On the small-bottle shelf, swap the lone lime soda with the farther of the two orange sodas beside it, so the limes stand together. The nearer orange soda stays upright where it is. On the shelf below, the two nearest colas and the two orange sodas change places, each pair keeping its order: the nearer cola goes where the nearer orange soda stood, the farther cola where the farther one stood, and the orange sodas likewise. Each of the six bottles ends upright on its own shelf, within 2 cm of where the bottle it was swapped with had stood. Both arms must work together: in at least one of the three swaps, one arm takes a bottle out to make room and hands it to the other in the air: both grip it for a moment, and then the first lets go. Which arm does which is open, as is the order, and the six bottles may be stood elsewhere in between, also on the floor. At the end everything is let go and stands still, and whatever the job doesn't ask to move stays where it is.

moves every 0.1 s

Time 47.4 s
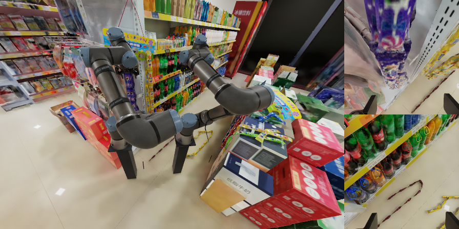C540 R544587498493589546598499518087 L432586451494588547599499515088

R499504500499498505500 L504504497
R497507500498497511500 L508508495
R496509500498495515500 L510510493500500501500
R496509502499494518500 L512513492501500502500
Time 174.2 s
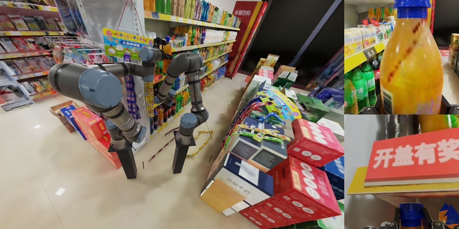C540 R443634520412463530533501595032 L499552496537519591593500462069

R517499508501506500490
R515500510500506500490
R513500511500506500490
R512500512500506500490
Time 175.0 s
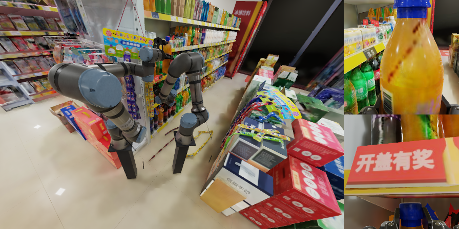C540 R449633526416463539542500591032 L499552496537519591593500462069

R507501509500504500490
R506501508500503500490
R506501508500503501490
R505501508500503501490
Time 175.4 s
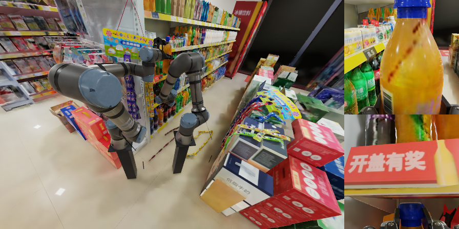C540 R451633527417462541544500590032 L499552496537519591593500462069

R505501507500503501490
R504501507
R504502506501502500490
R503503506
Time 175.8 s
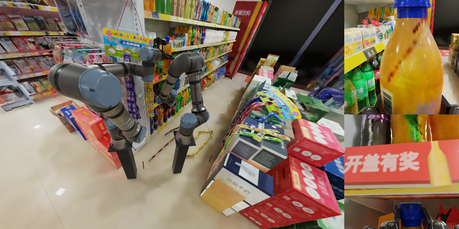C540 R452633529418462543546500589032 L499552496537519591593500462069

R503504505501502501490
R502504505
R502504504
R502504504
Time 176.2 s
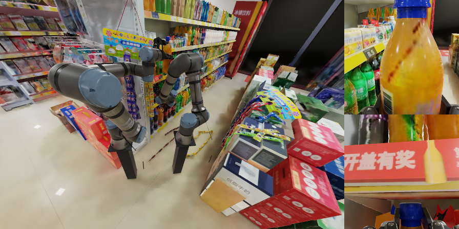C540 R452634530419461543547500588032 L499552496537519591593500462069

R501504504
R501504504
R501504503
R501504502
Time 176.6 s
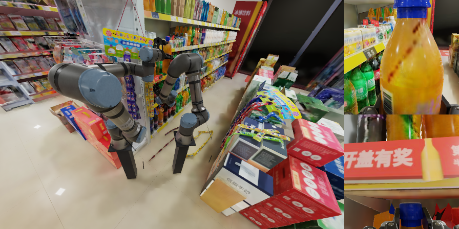C540 R453634531419461544547500588032 L499552496537519591593500462069

R500505501
R500505501
R500506500
R500505500
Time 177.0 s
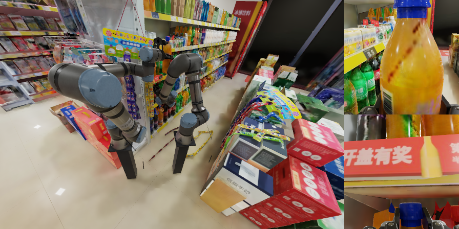C540 R453635531419461544547500588032 L499552496537519591593500462069

R500504500
R500503500
R500503500
R500502500
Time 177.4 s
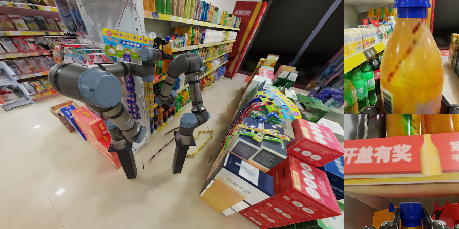C540 R453636531419461544547500588032 L499552496537519591593500462069

hold
hold
hold
hold
R500500500500501500518
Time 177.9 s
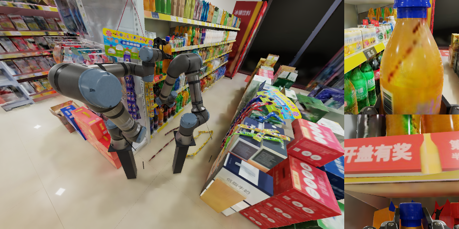C540 R453636531419461543547500588032 L499552496537519591593500462069

R500500500500501500518
R500500500500501500518
R500500500500501500518
R500500500500500500518
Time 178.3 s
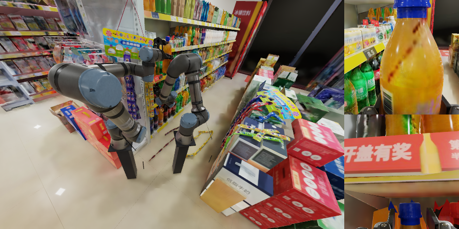C540 R453636531419461544548500588047 L499552496537519591593500462069

R500500500500500500505
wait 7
R503499499
R507499497
R511499494500500499500
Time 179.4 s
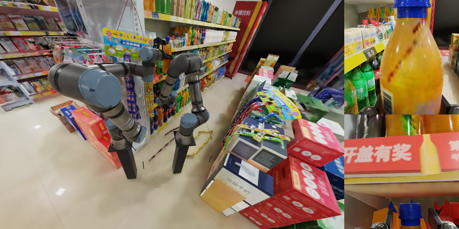C540 R454636530419461544548500588050 L499552496537519591593500462069

R515499492
R518500492499500498500
R520500494
R520500500499502499500
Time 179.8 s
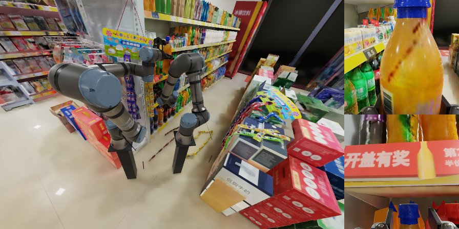C540 R457636529419462544548500588050 L499552496537519591593500462069

R518501506
R517501511499503499500
R515501513499503499500
R511500511
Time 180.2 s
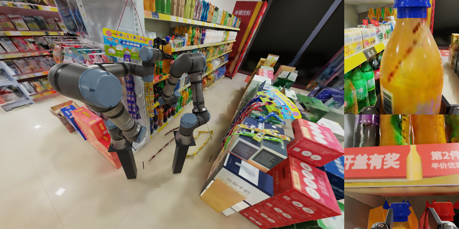C540 R462636531420463546550500587050 L499552496537519591593500462069

R509500511
R508500511500502500500
R508500511
R508500511
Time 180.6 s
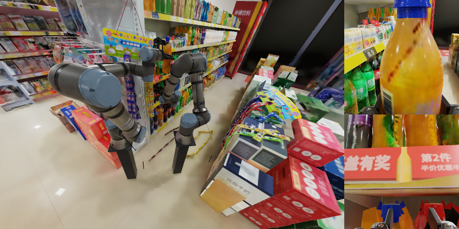C540 R464636533420463547551500586050 L499552496537519591593500462069

R507502511500502500500
R507502510
R506502510
R506502509500502500500
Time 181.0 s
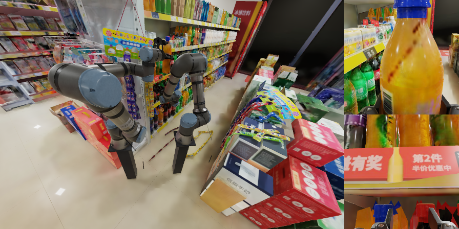C540 R466636536421462548552500585050 L499552496537519591593500462069

R505502508
R504502507
R504502506
R504502506
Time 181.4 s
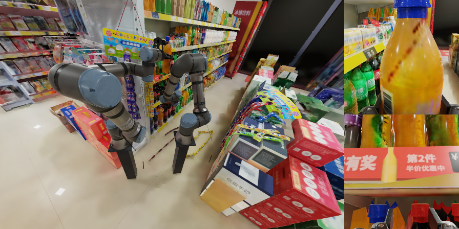C540 R467636537422462549553500585050 L499552496537519591593500462069

R503502505499501500500
R503502505
R502502504
R502502504
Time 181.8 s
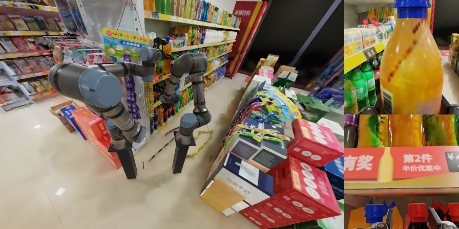C540 R467636538422462550553500585050 L499552496537519591593500462069

R502502504
R502502504
R502502504500501500500
R502502503
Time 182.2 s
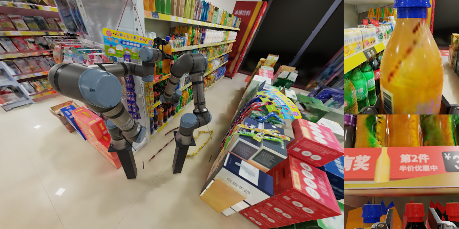C540 R468636539422462550554500584050 L499552496537519591593500462069

R502502503
R502501504
R503501504
R503501504500501500500
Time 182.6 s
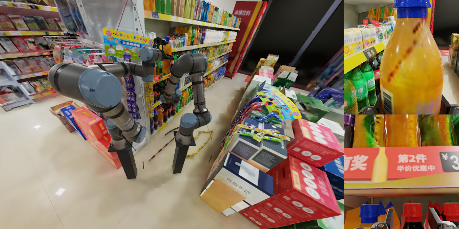C540 R469636540422462550554500584050 L499552496537519591593500462069

R502502503
R501502502
R500502502
R500502501
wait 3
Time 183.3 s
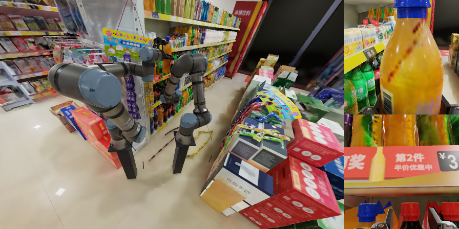C540 R469636541423462551555500584050 L499552496537519591593500462069

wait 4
R495499504
R490499507
R486499511
R483499513
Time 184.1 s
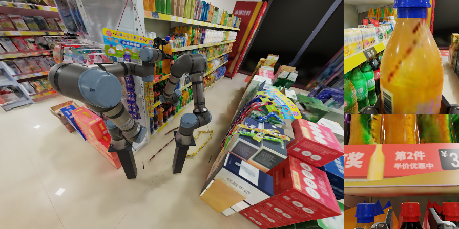C540 R467636542423462551555500584050 L499552496537519591593500462069

R482499514
R483499513
R485500511
R488500508
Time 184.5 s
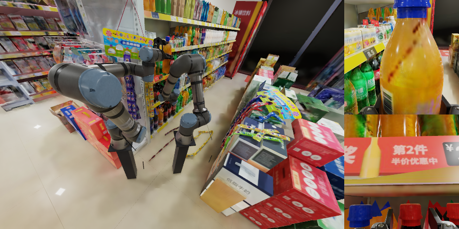C540 R463636545423462551555500584050 L499552496537519591593500462069

R491500506
R495500504500501500460
R497500503500501500460
R499500502500501500460
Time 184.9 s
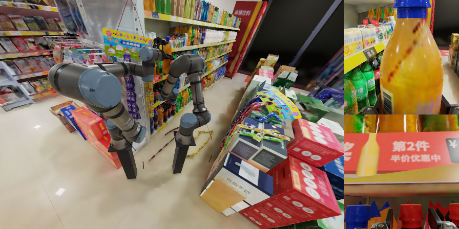C540 R461636546423462551555500583046 L499552496537519591593500462069

R499501501
R500501500500500500460
R500501500500500500467
R500501500500500500468
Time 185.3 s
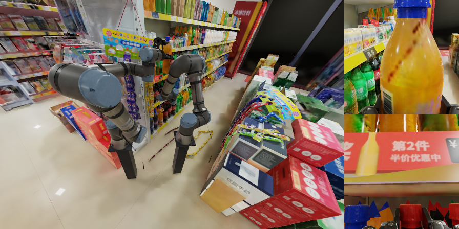C540 R461636546423462551555500583032 L499552496537519591593500462069

R500501500499500500468
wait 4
R500495499
R500490499
R505490495
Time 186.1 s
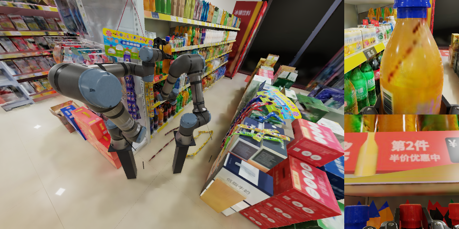C540 R461635547423463552556501583032 L499552496537519591593500462069

R510490492
R515491489
R519494487
R520495486
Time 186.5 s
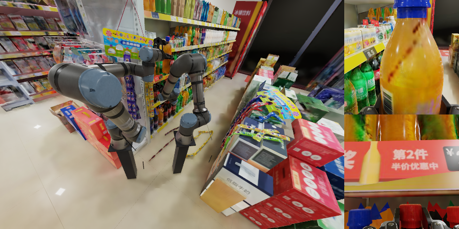C540 R464634544423463552556501583032 L499552496537519591593500462069

R521495485
R521495485
R520495486
R520496486
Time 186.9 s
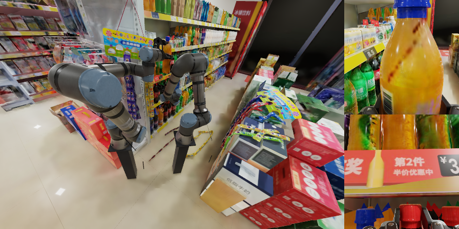C540 R469634541423463552556501583032 L499552496537519591593500462069

R520496486
R520496485
R520496485
R517496483501499500490
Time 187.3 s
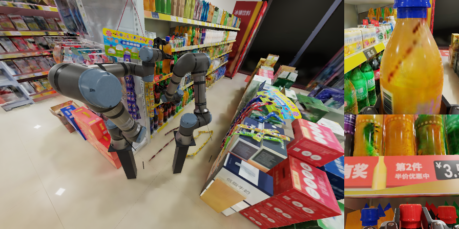C540 R473634538423463552556501583032 L499552496537519591593500462069

R514497481
R506497480501497500490
R499497479501496500490
R494497479501495500490
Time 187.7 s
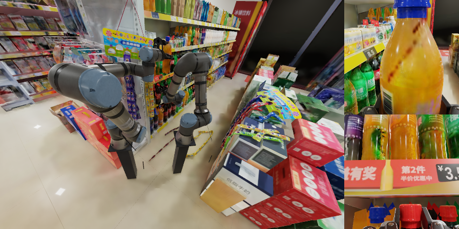C540 R475634533422463551554501584032 L499552496537519591593500462069

R490497478501495501490
R488497478501495501490
R487497478500495501490
R487497478500495501490
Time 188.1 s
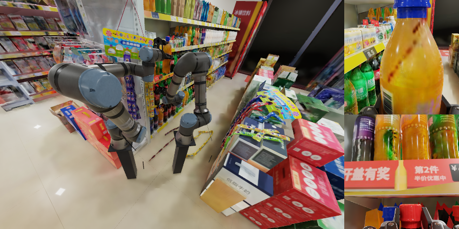C540 R472634528420463547551501586032 L499552496537519591593500462069

R487497479500495500490
R487497479501495500490
R487497479501495500490
R487497479501494500490
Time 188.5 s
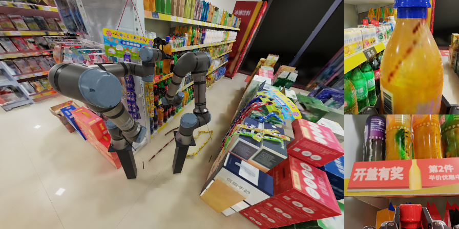C540 R469634523418463544547501588032 L499552496537519591593500462069

R486497479501492501490
R485497480501490501490
R484497481500488501490
R483498482500487500490
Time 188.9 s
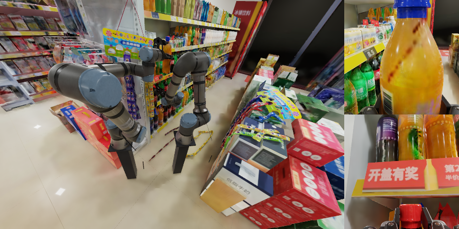C540 R466634519415463538541501591032 L499552496537519591593500462069

R482498483500486500490
R480498485500486500490
R480498487500487500490
R479498489500488501490
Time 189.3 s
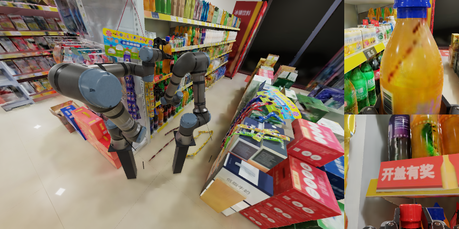C540 R461634515411463528530501595032 L499552496537519591593500462069

R478498491501489501490
R477498493501491501490
R477498494501493500490
R477498496500495500490
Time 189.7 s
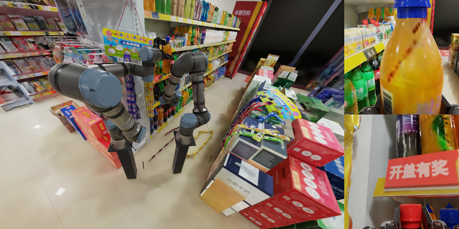C540 R456633513410463521522500597032 L499552496537519591593500462069

R477498498500497500490
R482499499
R483499501
R484499502
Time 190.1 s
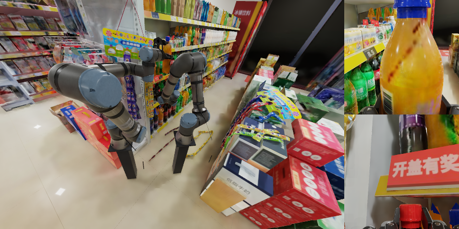C540 R451633513409463519520501598032 L499552496537519591593500462069

R484499503501501501490
R485498504
R486498504
R487498504
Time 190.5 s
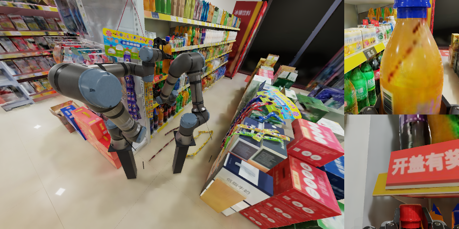C540 R447633514409462520521500598032 L499552496537519591593500462069

R490498503
R491499503
R492499503501501501490
R492499504
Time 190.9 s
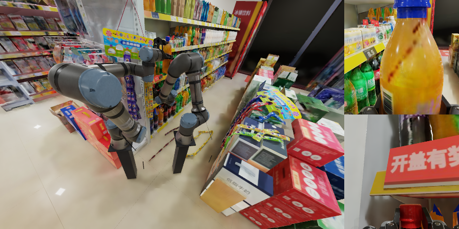C540 R445634514410462520522500598032 L499552496537519591593500462069

R492498504501502502490
R493498504
R493497503
R495498502
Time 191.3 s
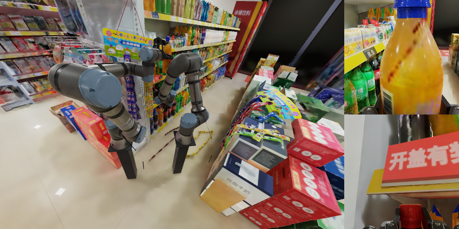C540 R443634515410461521523500597032 L499552496537519591593500462069

R496499502
R498500502
R498501502501500501490
R498501501
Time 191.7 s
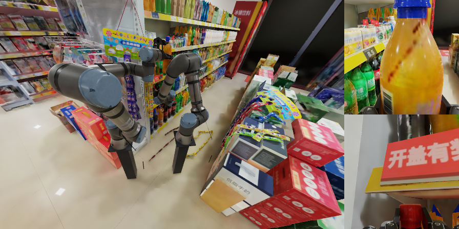C540 R442634515411461521523500597032 L499552496537519591593500462069

R498501501
R498501501
R499501501501500501490
R499501501
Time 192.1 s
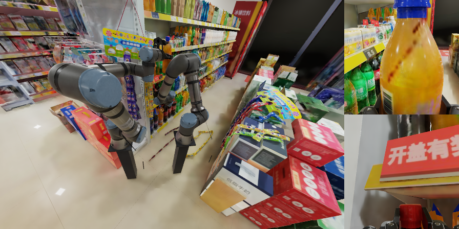C540 R441635516411460521523500597032 L499552496537519591593500462069

R499501501
R499501501
R500502501
R500502500
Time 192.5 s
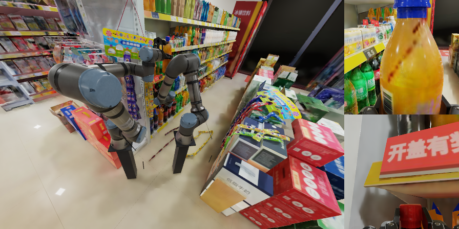C540 R441636516411460521523500597032 L499552496537519591593500462069

R500502500
hold
hold
hold
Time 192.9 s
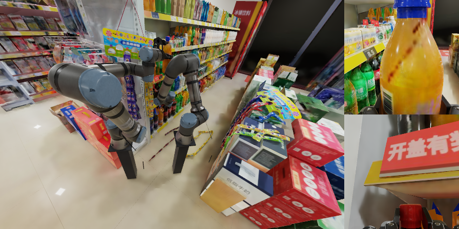C540 R441636516411459521523499597032 L499552496537519591593500462069

hold
hold
R501501500500500500514
R501501500500500500510
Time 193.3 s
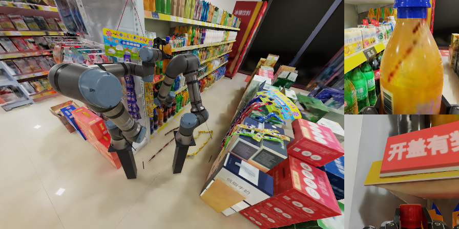C540 R441636516411459521523499597032 L499552496537519591593500462069

R501501500500500500510
R500501500500500500510
R500501500500500500510
hold
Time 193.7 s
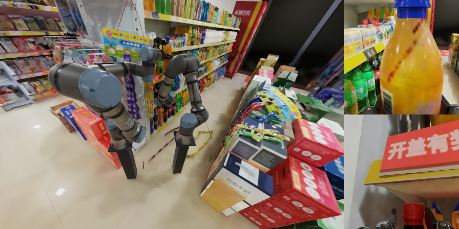C540 R441636516411459521523499597041 L499552496537519591593500462069

hold
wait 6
R505500499499500499500
R509500497
R514500496498500497500
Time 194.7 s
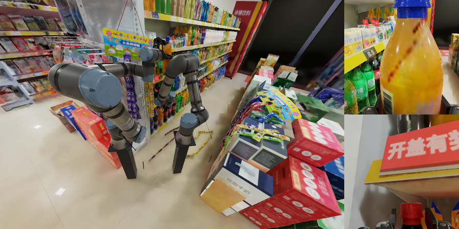C540 R442636516411460521523499597041 L499552496537519591593500462069

R518499495498500497500
R521499495498500497500
R522499496
R523499498499502499500
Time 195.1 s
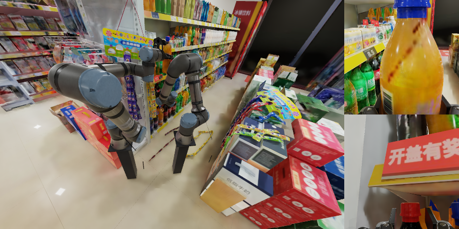C540 R447636515410462522524500597041 L499552496537519591593500462069

R523499501500503500500
R522499505500506500500
R521498508500507500500
R517498508500507500500
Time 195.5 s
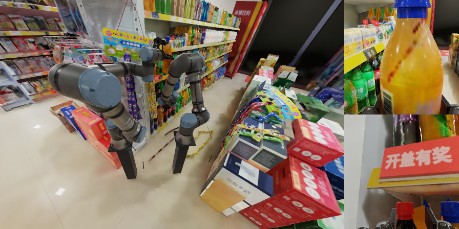C540 R452636516411463526527501596041 L499552496537519591593500462069

R514498510500507500500
R512499511500507500500
R510499512500507500500
R509499512500507500507
